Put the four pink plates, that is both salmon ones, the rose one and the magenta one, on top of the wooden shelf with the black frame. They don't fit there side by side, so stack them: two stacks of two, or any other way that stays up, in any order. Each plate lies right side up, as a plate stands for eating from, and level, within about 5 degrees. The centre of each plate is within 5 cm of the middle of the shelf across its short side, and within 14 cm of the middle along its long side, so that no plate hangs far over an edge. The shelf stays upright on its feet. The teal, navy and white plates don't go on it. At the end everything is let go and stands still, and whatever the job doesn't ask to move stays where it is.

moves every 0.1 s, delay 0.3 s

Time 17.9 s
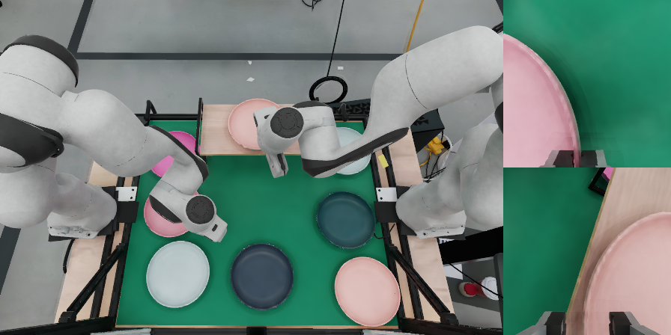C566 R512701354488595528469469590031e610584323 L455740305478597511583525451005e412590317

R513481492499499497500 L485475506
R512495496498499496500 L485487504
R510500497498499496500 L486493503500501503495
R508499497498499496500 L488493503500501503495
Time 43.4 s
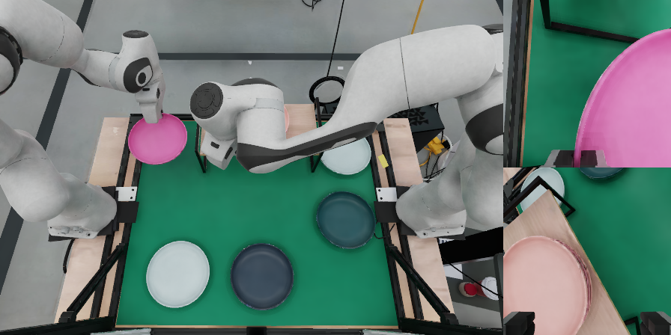C566 R494677347519595526453532418075e599590322 L419715394499596473506473404004e382581334

R535498490497498505500 L498461501501492499495
R536497489497498505500 L505460502501491499495
R537497489497497505500 L513459504501490499495
R540497488496497506500 L520456505500489499495
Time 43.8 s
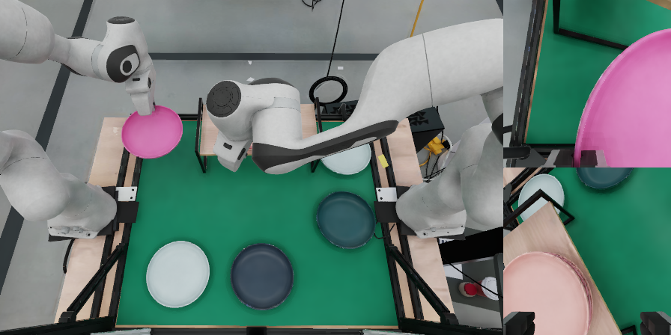C566 R501675344518596523453529417075e606586320 L417704393502596473514473405004e372578326

R535498490497498505500 L518464505500492500495
R536498490497498505500 L525466504500492500495
R537498490497498505500 L531468503500491500495
R540499489497498506500 L538467503500489500495
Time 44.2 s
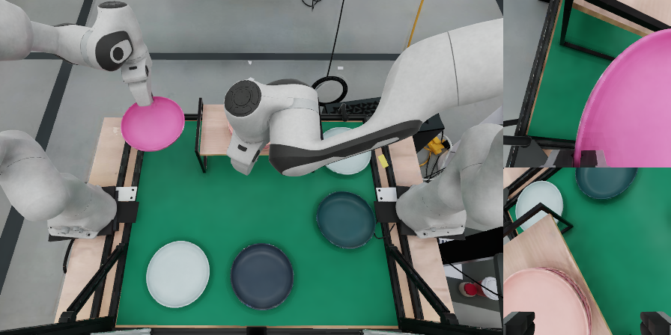C566 R509675341516597520454525415075e613583319 L420693394505596474523473406004e366577321

R535499491497498506500 L534473502500491499495
R536499491497498506500 L539475502499491499495
R538498490497498506500 L543477501499490498495
R540499489497499506500 L548476501499489498495
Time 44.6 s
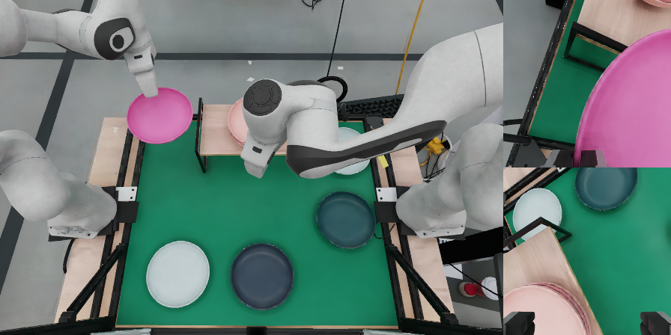C566 R516674338514597517455522413075e621580317 L426684395506597475531474408004e364577319

R535499491497499505500 L542482502499491498495
R536499490497499505500 L545486502498490499495
R537499489497498506500 L548490503497489499495
R539500488497498506500 L554490503497488499495
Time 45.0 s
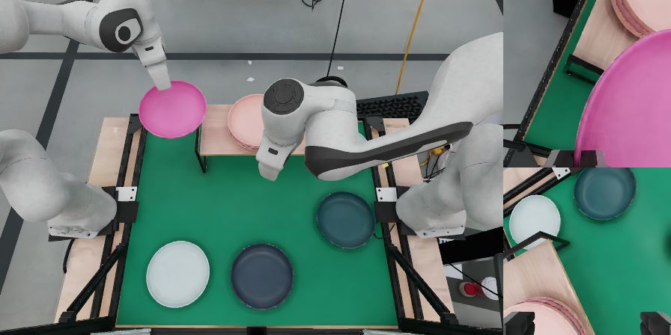C566 R524673336512598514456518412075e630578315 L436677395509597477539475411004e365577318

R534501490497498506500 L547494503498491499495
R535500489497498506500 L550497503498491499495
R536500488497498506500 L552500503498490499495
R539501487496499506500 L558501503498489498495
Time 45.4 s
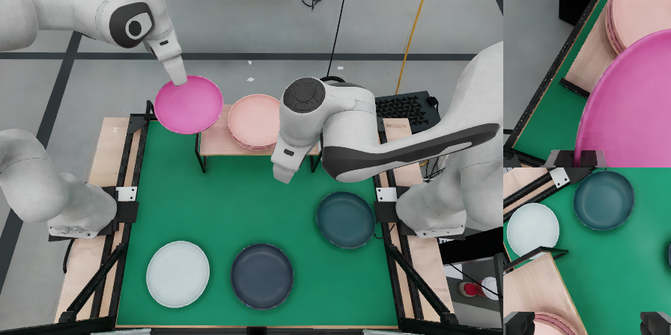C566 R531672333511599512456515411075e638577313 L446673394512597478547475415004e368577320

R534501490497499506500 L550502504498491498495
R535501490496499506500 L552507504499490498495
R536501490496499506500 L554512505500489498495
R538502488495498506500 L559515505500488497495
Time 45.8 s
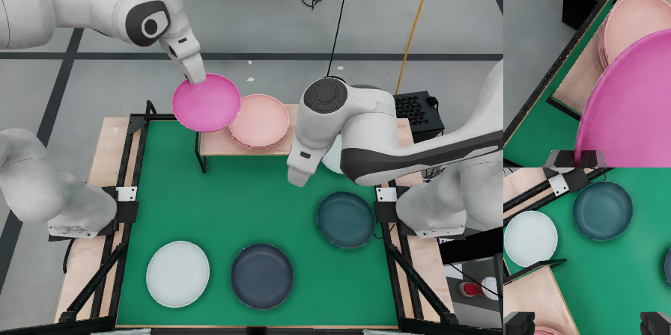C566 R539671330509599509457512410075e647578312 L458671394513597477554474420004e374578322

R533503490496498505500 L551514504500491497495
R533503490497499505500 L549519504499491497495
R531503491497499505500 L545522504499491497495
R530503491497499504500 L543523504500490497495
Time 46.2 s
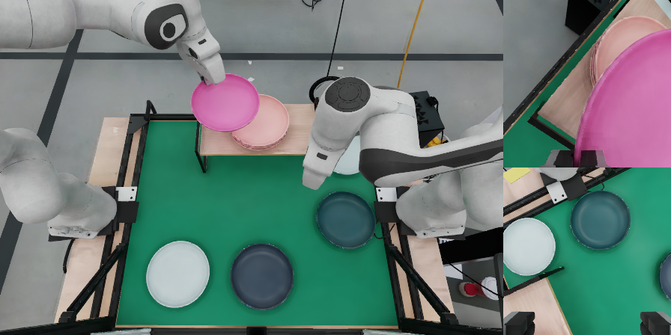C566 R546670327507600506458508410075e656579310 L469672393515597479561474425004e380579326

R528503492496499504500 L540523503500491497495
R524504494497499503500 L534519503500493498495
R522504495497499503500 L529517503500494497495
R520504495497500502500 L524516503500495497495
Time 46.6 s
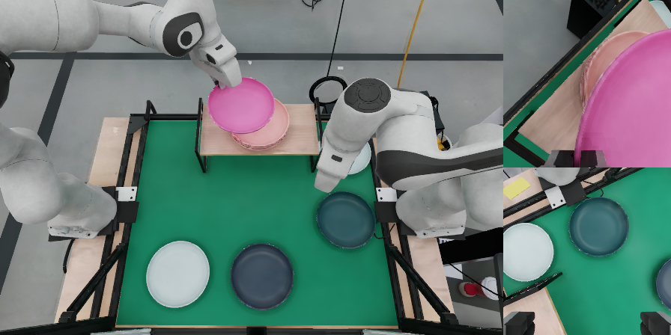C566 R551669325504600504459506409075e664580310 L478677393516597479567474430004e387581329

R519505495497500502500 L521515503500495497495
R518505495497500502500 L519515502500495497495
R518505495497499502500 L519514502500496497495
R518505495497499502500 L519514502500496497495
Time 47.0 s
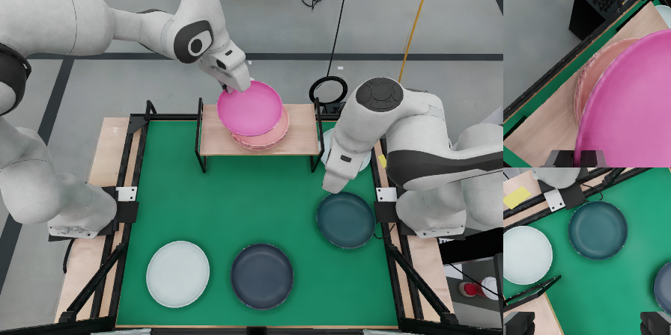C566 R555668324503600503459504409075e668582309 L483681393517597480570474433004e391582331

R517505495497499502500 L519514502500496497495
R516505495498500502500 L518513502500496497495
R514506496 L516510502500497497495
R512506497 L515508502500497496495
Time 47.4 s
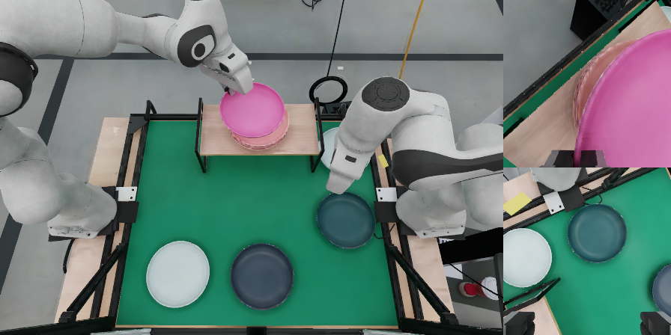C566 R557668324502600502460503409075e671583309 L484684393517597481571474435004e393583331

R511506497 L515506502500498496495
R510506497 L514505502500498496495
R510506497 L513505502500498497495
R509505497 L511505502
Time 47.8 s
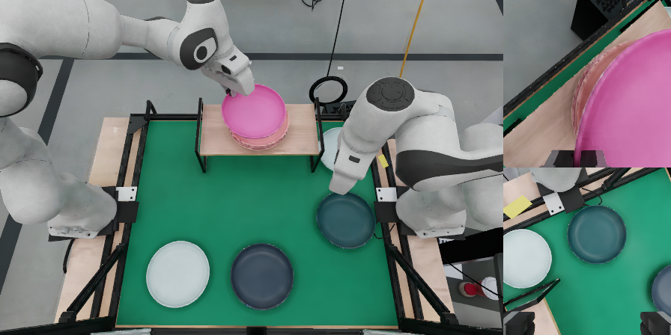C566 R558668323502600502460502408075e673584309 L485686393517597481572474436004e394584332

R506504498 L508504501
R503502499 L505502501
L502501501
R498500500
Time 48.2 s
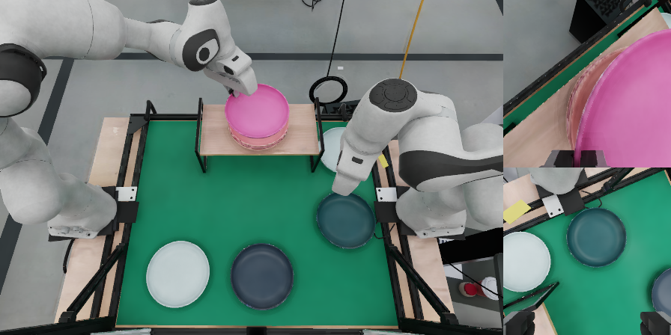C566 R560669323502600501460501408075e675584310 L488687393520596481573473437004e396584333

R496500501 L499498500
R496501501 L498498500
R497501500 L498499500
R498501500 L498499499
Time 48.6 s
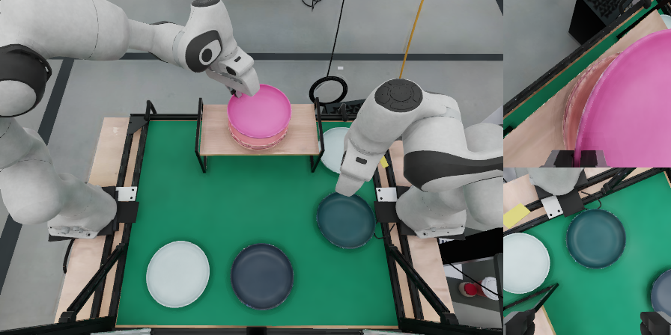C566 R561669322501600500460501408075e677585310 L489687394520596481573472437004e397585333

R498501500 L498499499
R498501500 L498499499
R498501500 L498499499
L498499499
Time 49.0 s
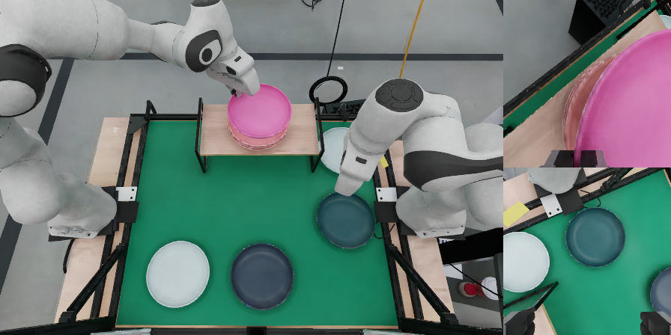C566 R561669322500600500460500408075e677585310 L489687394520596481573472437004e397585333

L498499499
L498499499
L498499499
L498499499
R499498500 L498499499
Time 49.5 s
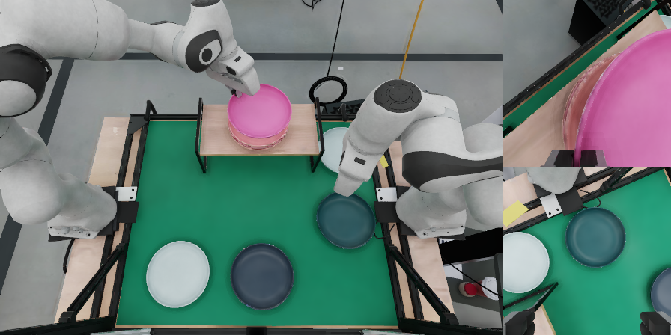C566 R561670322501600500460500409075e676585310 L489687394520596481573472437005e397585333

L497506499
L496514500500501499495
L496521500
L498527501
L499526502
L501525503
L503518503
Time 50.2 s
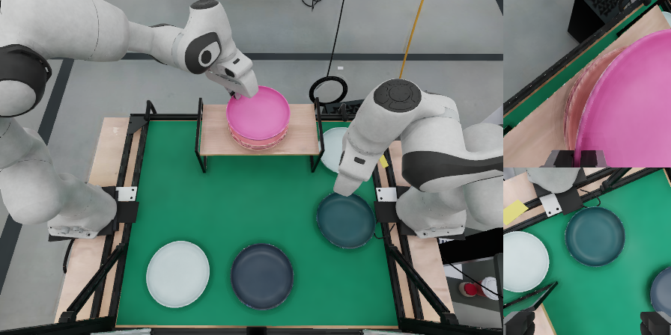C566 R560669322500600500460500409075e676585310 L488689393521596480572472437005e397585333

L504512503
L504508503
L504506503
L504506503
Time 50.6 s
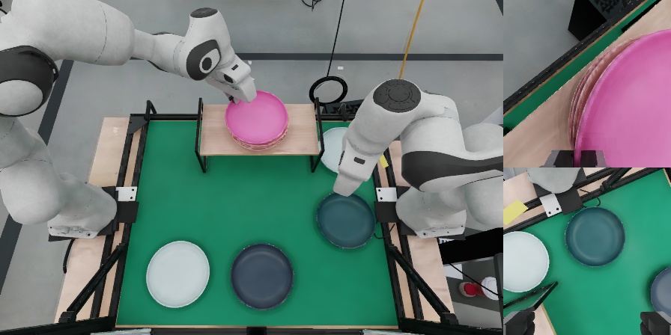C566 R560670322501600500460500409075e676585310 L487694393520596480572472437005e398586334

L504505502
L503505501
L503503501
L502501502
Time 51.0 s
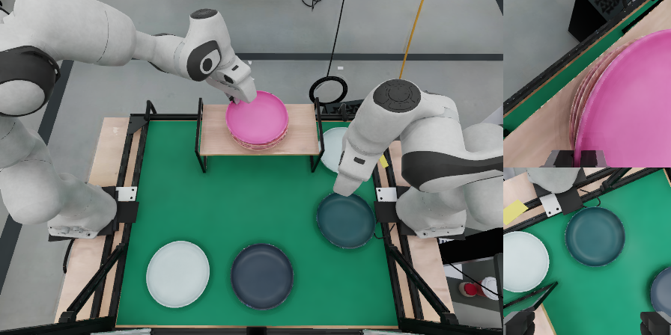C566 R560670322501600500460500409075e676585310 L487695393521596481572472437005e399586334

L501499502
L501499502499500500525
L501499501499500500525
L500499501499500500523
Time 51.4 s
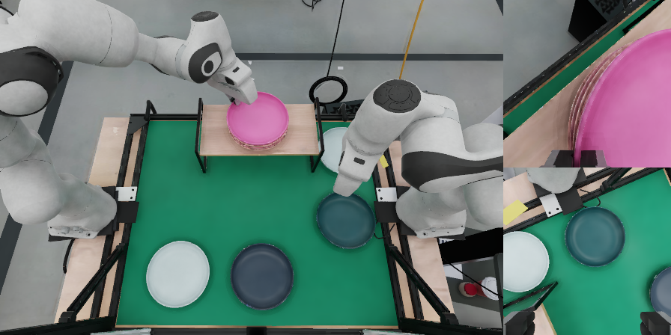C566 R560670322501600500460500409075e676585310 L488696393521596481572472437005e400587335

hold
hold
hold
hold
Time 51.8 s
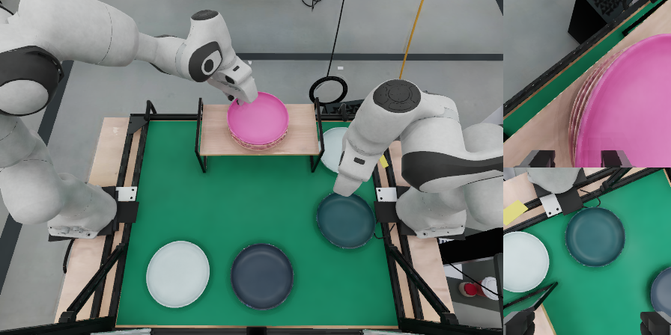C566 R560670322501600500460500409075e676585310 L488696394522596481572471437031e400587335

hold
hold
L498494500
L497488502
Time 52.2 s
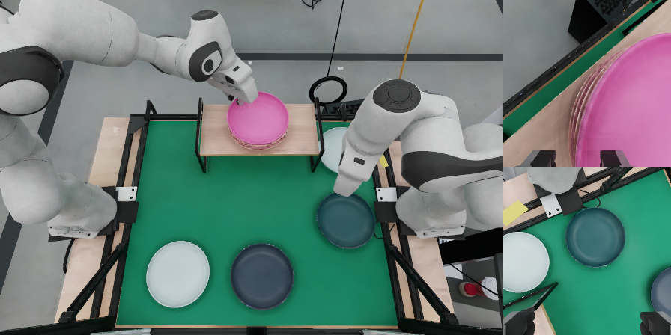C566 R560670322501600500460501409075e676585310 L488696394522596481572471437030e400587335

L493471505
L489456508
L483437511501500501540
L478425513502499501540
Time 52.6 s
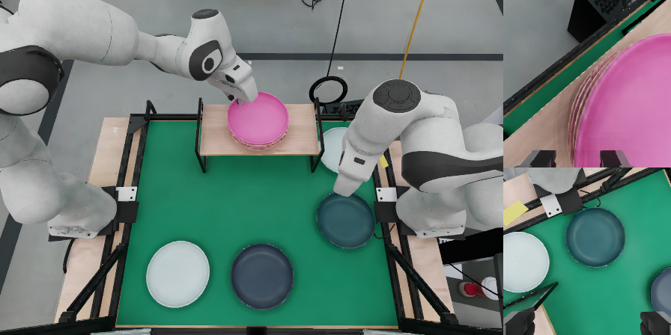C566 R560670322501600500460501409075e676585310 L488695394521596480572471437030e399586335

L476422513502499502535
L475424511502498502513
L481449506502498502500
L486472503502497503500
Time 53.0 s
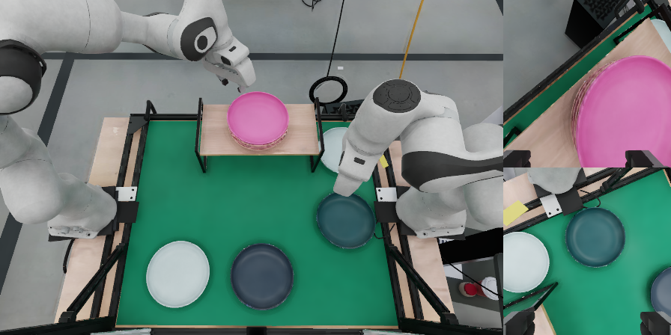C566 R560670322501600500460501409075e676585310 L486680398523595479570469436069e394584333

L491492500502497503500
L494501499501497504500
L494503499501498504500
L494503499501498504500
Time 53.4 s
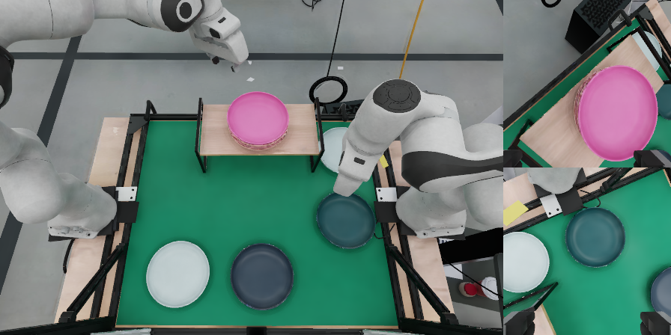C566 R560670322501600500460501409075e676585310 L482663400524595479570468436076e387581330

L496502499501498503500
L497501499
L498501498
L499500498
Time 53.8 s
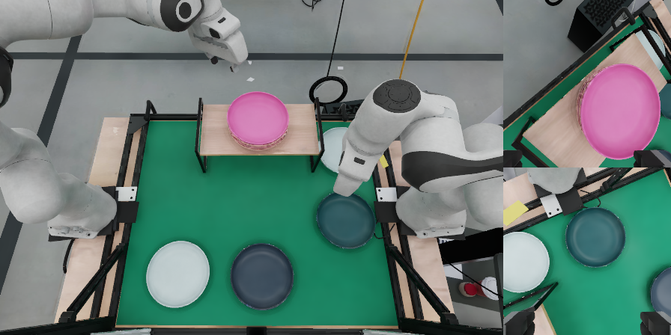C566 R560670322501600500460501409075e676585310 L481664400522595479571470437076e387581330

hold
hold
hold
hold
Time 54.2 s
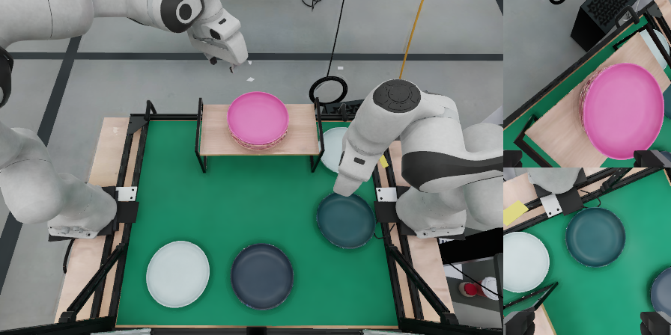C566 R560670322501600500460501409075e676585310 L481664400521596480573471437076e387581329

hold
hold
hold
hold
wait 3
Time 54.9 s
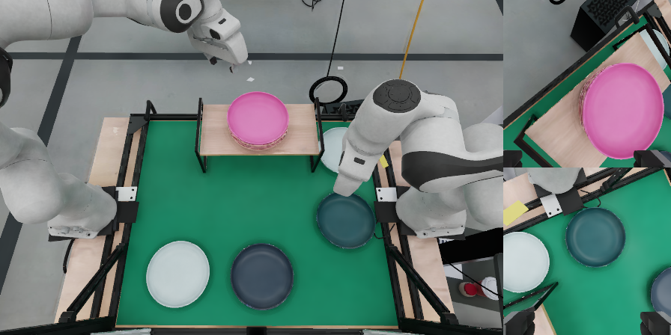C566 R560670322501600500460501409075e676585310 L481664400521596480572471437076e386581329

hold
hold
hold
hold
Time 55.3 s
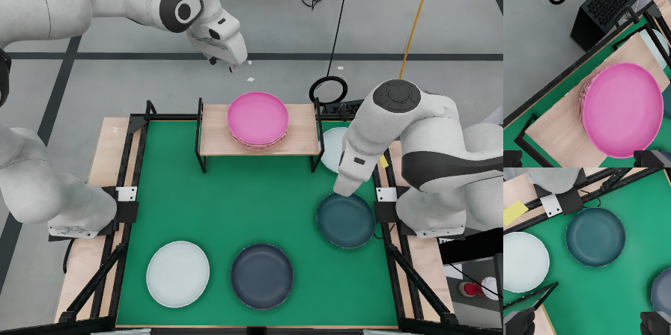C566 R560670322501600500460501409075e676585310 L480664400521596480572471437076e386581329

hold
hold
hold
hold
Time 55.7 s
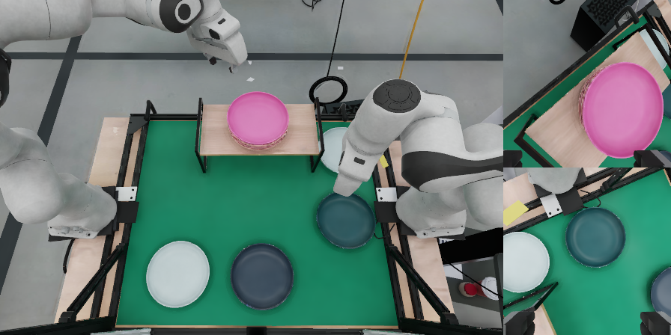C566 R560670322501600500460501409075e676585310 L480664400521596480572471437076e386581329

done
